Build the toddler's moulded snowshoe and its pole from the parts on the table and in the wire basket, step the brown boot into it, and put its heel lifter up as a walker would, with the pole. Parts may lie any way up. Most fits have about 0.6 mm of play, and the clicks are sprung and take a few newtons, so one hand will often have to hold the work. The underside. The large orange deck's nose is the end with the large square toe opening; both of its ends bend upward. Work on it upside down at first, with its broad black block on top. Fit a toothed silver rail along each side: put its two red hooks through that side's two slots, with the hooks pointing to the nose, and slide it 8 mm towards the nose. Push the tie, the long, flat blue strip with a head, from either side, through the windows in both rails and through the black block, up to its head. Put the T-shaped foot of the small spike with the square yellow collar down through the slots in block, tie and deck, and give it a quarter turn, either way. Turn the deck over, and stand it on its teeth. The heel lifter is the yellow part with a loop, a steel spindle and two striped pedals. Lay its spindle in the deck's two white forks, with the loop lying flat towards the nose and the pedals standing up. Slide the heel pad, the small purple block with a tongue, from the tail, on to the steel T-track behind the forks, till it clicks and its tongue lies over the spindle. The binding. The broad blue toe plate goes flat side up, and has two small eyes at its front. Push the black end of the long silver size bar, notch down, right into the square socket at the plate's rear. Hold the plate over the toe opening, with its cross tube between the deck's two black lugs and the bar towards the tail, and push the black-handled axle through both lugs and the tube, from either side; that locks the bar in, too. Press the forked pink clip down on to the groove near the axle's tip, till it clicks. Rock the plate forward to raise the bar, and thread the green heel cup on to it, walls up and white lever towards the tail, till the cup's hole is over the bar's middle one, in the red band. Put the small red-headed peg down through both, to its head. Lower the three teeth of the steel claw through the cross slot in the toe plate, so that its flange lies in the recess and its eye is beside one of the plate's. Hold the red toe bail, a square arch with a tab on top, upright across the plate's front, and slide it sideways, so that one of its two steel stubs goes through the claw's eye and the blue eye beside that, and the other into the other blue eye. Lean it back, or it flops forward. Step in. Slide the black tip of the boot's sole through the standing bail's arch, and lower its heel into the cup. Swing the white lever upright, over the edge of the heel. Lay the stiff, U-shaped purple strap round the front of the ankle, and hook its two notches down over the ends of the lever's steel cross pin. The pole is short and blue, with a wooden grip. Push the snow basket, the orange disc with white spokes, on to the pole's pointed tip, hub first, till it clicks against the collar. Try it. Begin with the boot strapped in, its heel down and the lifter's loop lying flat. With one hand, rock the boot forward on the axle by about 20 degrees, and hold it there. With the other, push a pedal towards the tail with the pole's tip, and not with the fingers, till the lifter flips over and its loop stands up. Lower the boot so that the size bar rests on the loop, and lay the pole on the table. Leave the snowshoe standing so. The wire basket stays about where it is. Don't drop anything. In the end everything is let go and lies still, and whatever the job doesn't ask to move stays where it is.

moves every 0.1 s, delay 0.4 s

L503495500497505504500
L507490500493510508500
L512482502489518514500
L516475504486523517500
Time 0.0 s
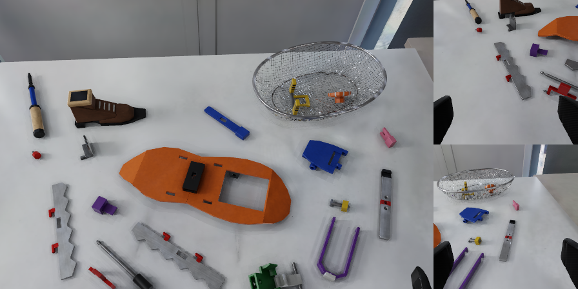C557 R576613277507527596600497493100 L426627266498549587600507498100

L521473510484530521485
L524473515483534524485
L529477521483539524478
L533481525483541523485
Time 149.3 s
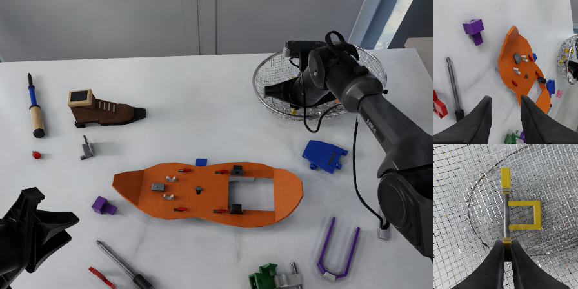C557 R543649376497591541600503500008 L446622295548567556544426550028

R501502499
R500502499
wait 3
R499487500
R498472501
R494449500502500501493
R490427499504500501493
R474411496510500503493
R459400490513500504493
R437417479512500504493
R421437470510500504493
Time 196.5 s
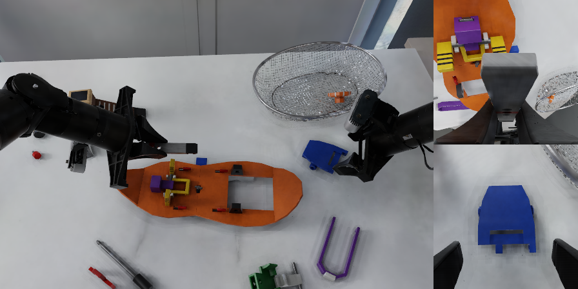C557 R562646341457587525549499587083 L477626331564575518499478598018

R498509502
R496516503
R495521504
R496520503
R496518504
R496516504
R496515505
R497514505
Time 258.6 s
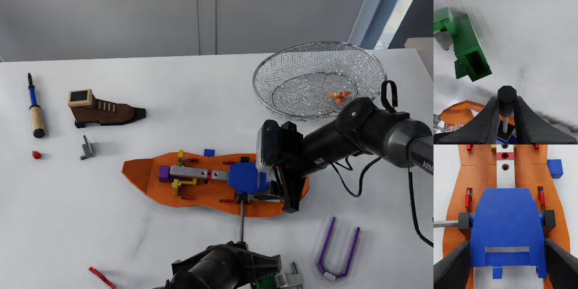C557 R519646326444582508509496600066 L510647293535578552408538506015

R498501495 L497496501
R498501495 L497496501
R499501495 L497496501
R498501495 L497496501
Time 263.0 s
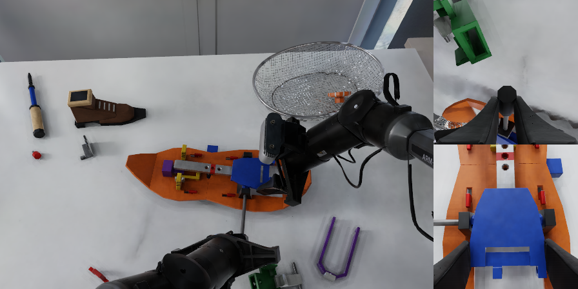C557 R521645329444583508511499599066 L510646297537578550408538510015

R489501483497493501490 L497500521498493497490
R487501482496493501490 L497500522498493497490
R487501481496492501490 L497499523498493497490
R486501480496492501490 L497499524499492497490
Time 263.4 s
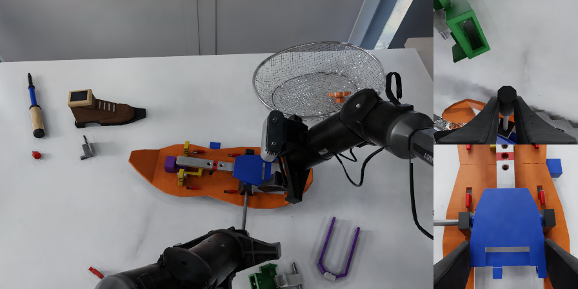C557 R522645331444583510513497599066 L510646299537579549408537512015

R485502478495492501490 L500500500500500500490
R484502476495491501490 L500500500
R484502476494491501490
R485502478495491501490 L501500503
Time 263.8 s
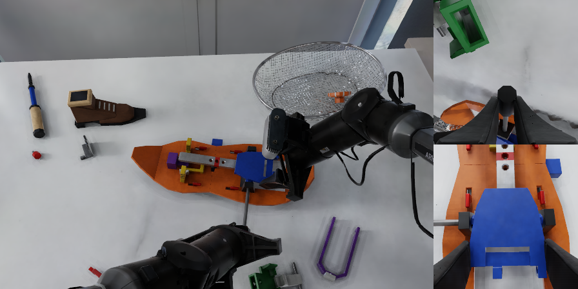C557 R522645332445583512515496599066 L511646300538579549408536512015

R485501478495491501490 L501499504
R485501478495492501490 L501499504
R485501478495492501490 L501503499499499499490
R485501478495492501490 L501506493
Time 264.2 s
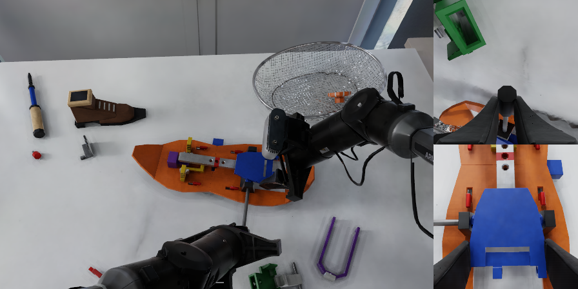C557 R522645332445583511514496599066 L510646300537579549407535513015

R485501478495492501490 L501505494498499499520
R486501480495492501490 L501504497498499499520
R487501481496493501490 L498495494499499499515
R492499493499496501490 L500487483498502498500
R498499503 L497477472497504498485
R502498509503503500490 L494472463496506499485
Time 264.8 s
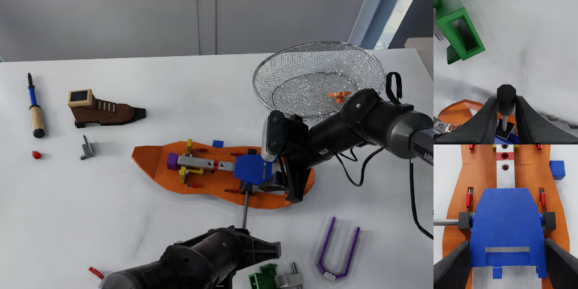C557 R521646329445583507511499599066 L509647300535579550407535511025

R503498509503504500490 L499490454496504508474
R502498509503503500490 L506510447497502517481
R502499508502503500490 L519532452505499524494
R501499506502503500490 L529542462513497526500
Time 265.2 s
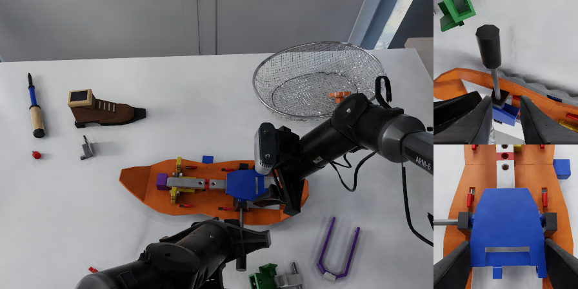C557 R518646323444583499503503600066 L504639300532578554406534506023

R501499505 L529535488512499517500
R501499505 L523523510507502509500
R501499503 L516513511502504502500
L513510503499506500500
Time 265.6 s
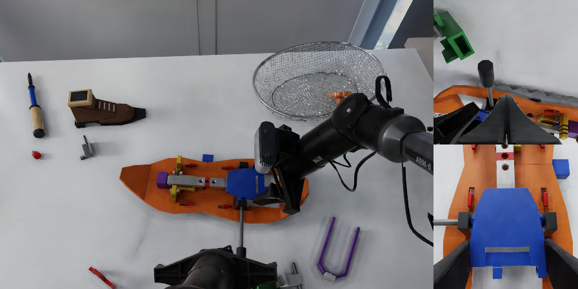C557 R518646324444583500504502600066 L503639288513582556401514503000

L514511493498507500500
L514512489497507500500
L514513488497507499500
L513513488497507500500
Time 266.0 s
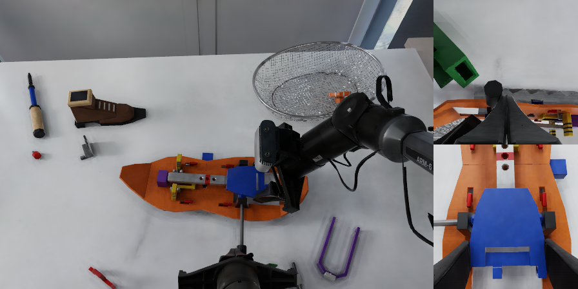C557 R518646325444583502505500600066 L506644292499576565400501498000

L513511489497506499500
L511508491497505499500
L509507492497505499500
L509506493498504498500
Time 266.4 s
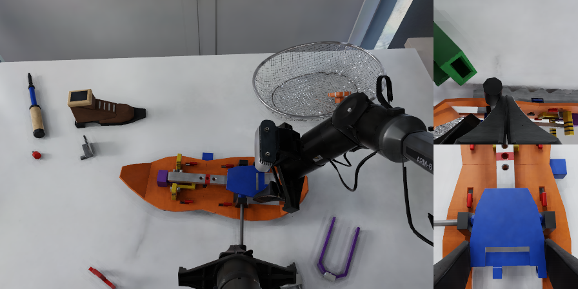C557 R518646325444583502505500600066 L507644293499576565400501498000

L508504493498503498500
L506502494498502498500
L506500496
L505500497
